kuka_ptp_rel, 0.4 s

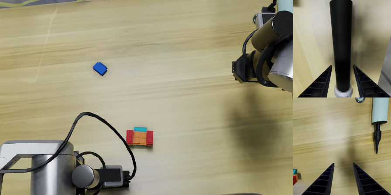R joints -54 -71 51 -114 -66 80 -27, 378 -266 151, 24 -3 -97, -12 -99 0, 44. L joints -55 53 -84 -127 47 78 88, 201 150 33, 1 0 -100, -100 3 -1, 51. Camera 153 -8 892, 27 -3 -96, -11 -99 0

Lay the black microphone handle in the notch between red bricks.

R: GRIP(45.0)
L: PTP_REL {A1 0.74, A2 -0.71, A3 -0.66, A4 1.61, A5 -1.05, A6 -0.96, A7 0.40}
L: GRIP(46.8)
